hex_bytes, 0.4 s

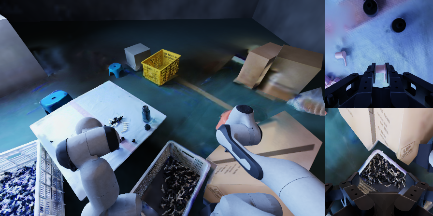R 371 803 422, 3 100 0, 7 0 -100, 85. L -470 1053 547, 0 100 1, 47 1 -88, 18. Camera 1114, -1 74 67, 100 1 0

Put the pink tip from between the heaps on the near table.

8008008008008008000006F5A137FB7F67FE804FFF
